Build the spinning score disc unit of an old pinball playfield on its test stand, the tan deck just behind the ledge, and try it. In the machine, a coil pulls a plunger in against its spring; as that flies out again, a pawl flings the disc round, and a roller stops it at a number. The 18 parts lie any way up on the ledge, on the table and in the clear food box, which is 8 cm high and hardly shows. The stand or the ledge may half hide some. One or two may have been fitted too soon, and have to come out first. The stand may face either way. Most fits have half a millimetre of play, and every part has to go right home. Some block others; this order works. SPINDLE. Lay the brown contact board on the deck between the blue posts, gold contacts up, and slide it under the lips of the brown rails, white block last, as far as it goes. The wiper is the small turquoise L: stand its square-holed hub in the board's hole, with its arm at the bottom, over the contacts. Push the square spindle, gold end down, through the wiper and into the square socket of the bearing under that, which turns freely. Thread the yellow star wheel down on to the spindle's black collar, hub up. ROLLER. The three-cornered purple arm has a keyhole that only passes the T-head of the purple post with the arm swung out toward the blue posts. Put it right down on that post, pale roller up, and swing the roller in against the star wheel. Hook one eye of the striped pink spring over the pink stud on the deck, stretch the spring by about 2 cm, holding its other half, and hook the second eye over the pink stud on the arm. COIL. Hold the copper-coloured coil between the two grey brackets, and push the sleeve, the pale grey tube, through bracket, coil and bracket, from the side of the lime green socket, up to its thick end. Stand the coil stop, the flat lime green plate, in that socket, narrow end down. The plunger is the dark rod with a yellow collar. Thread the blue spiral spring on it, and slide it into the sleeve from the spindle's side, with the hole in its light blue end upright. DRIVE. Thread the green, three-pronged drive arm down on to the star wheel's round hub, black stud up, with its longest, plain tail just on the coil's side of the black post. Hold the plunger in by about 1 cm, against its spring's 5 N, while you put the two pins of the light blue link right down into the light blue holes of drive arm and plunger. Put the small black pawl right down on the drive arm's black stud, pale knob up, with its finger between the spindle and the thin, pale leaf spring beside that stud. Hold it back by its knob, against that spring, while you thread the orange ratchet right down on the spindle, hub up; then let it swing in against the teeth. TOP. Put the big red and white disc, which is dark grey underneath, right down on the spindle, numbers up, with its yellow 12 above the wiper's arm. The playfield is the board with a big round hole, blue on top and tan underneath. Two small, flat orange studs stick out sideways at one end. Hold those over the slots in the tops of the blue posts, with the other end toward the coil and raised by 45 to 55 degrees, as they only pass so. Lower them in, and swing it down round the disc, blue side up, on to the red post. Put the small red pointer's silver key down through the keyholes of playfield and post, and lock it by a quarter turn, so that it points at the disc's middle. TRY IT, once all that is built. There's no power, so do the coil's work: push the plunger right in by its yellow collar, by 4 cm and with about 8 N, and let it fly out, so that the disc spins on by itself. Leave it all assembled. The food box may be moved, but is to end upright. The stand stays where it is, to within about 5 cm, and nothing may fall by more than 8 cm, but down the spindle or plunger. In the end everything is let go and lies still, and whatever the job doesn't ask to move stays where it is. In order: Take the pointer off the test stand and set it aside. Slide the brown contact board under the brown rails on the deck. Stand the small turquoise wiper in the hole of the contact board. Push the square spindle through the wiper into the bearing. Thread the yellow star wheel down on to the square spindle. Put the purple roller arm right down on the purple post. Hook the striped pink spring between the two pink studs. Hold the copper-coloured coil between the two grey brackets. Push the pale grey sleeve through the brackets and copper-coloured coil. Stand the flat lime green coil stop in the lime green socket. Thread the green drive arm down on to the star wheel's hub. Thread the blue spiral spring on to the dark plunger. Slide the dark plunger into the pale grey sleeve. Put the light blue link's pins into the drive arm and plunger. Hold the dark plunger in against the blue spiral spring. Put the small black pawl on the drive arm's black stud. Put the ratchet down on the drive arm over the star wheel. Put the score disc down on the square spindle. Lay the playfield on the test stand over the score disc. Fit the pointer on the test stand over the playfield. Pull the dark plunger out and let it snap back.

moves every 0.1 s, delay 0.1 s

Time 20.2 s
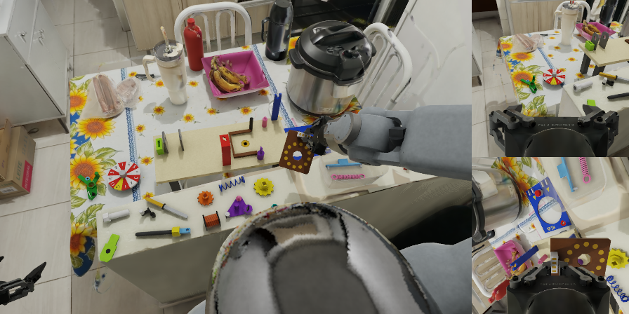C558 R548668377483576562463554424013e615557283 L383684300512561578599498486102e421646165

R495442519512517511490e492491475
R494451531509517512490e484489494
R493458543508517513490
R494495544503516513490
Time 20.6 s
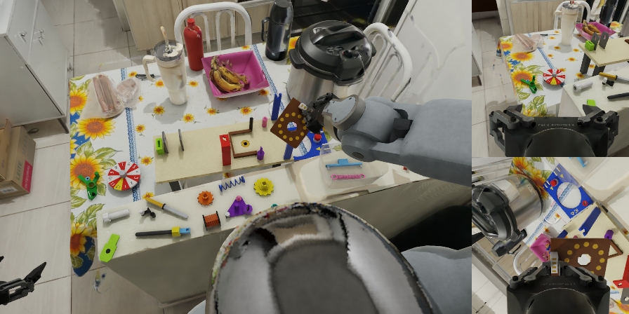C558 R545650387488566574436552443013e612555281 L383684300512561578599498486102e421646165

R494527540500515513490
R496551528495515513490
R496555521493514512490
R497556515490514512490e497525555
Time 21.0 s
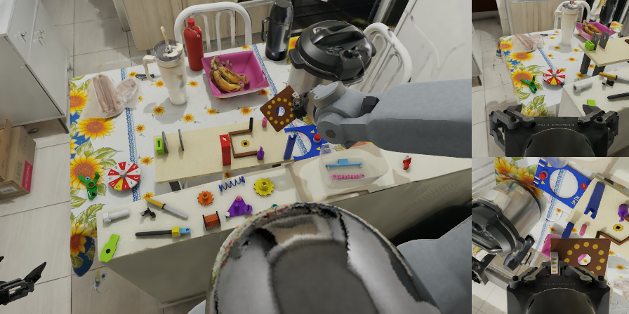C558 R543665399492568573417536457013e606558300 L383684300512561578599498486102e421646165

R498557513488515512490e500530551
R498556511485515512490
R498555510482514510490
R499550508480513508490
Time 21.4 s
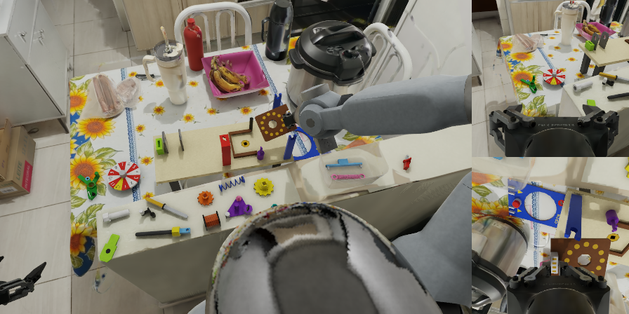C558 R543689401494582556406514470013e602568319 L383684300512561578599498486102e421646165

R499546508479512506490
R499532508481509504490
R500521509484506502490e490520523
R500510509489504501490e493514515
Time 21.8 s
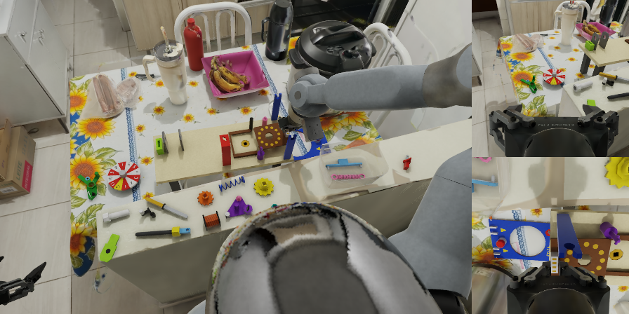C558 R542704402495595531402502480013e598576330 L383684300512561578599498486102e421646165

R500507507493502500490
R500501505
R500499504
R499498502
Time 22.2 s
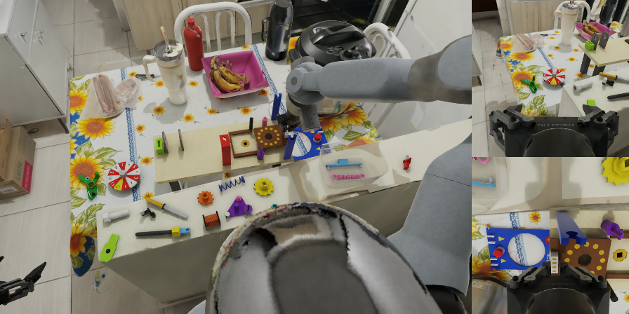C558 R543706403496597524402501482013e596579333 L383684300512561578599498486102e421646165

R499498502
R499498502
R499498502
R500499502
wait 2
